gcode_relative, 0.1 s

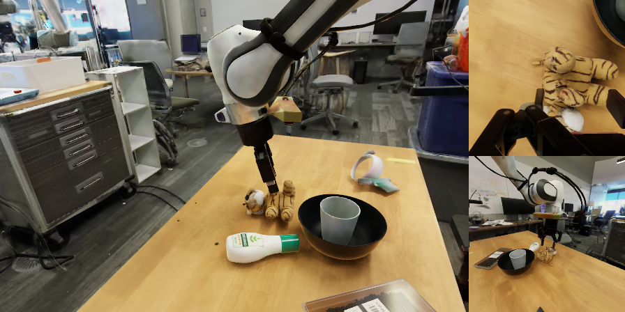R 609 -113 90, -27 -10 -96, -39 92 2, 65. Camera 425 440 433, 41 -81 -42, -90 -43 -5

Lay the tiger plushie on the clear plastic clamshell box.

G91 G1 X-0.7 Y0.1 Z-2.9 A-0.1 B0.0 C-0.2 S64.8
